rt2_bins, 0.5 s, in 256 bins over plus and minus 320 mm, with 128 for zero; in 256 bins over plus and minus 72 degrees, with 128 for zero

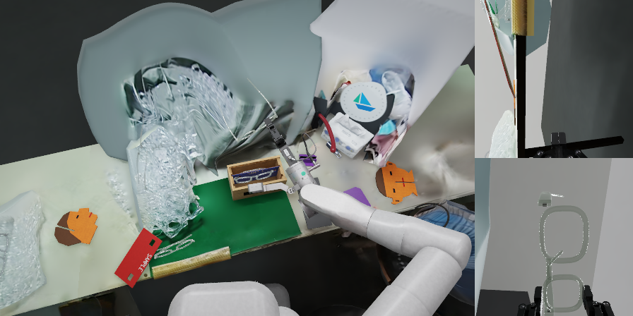R 576 -132 307, 87 44 24, -34 17 92, 46. L 103 344 -44, 96 18 -23, -21 -13 -97, 0. Camera 73 -12 1133, 44 -2 -90, -6 -100 -1

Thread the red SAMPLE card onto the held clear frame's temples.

0 128 128 128 128 128 128 254 146 118 147 118 98 129 255
